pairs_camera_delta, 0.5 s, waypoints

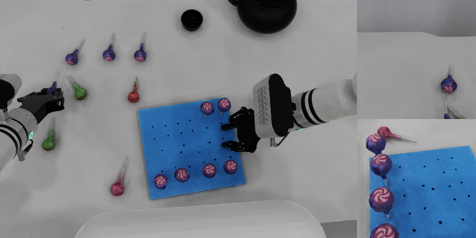R 102 35 781, -59 25 77, 1 -95 32, 31. L -265 -54 785, 7 -42 90, 100 -1 -8, 22. Camera 774, 0 -33 -94

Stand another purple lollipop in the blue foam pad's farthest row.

R: position x=+3 y=+3 z=+2 rotation rx=-0.3 ry=+0.5 rz=-0.2 grip=-1 | L: position x=+98 y=+9 z=-61 rotation rx=-15.4 ry=+25.4 rz=-26.0 grip=-10
